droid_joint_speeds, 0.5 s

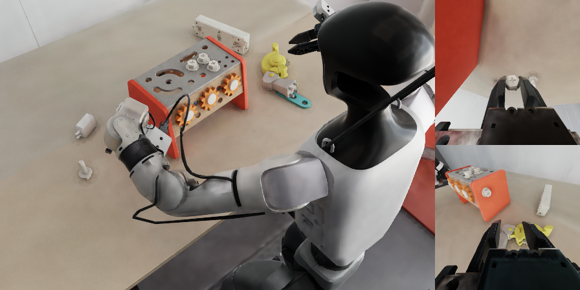R joints -55 -76 62 32 80 -3 52, 375 -209 129, 56 72 -40, 76 -64 -8, 38. L joints -55 55 -12 31 55 -58 -73, 364 277 74, 41 6 -91, -56 80 -20, 23. Camera -220 415 780, 52 -35 -78, -55 -83 0

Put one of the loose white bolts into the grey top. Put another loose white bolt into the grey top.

[0.00, 0.00, 0.00, 0.00, 0.00, 0.00, 0.00, 0.52, 0.62, -0.01, 0.41, -1.02, -0.16, 0.97, -0.10, 0.92]
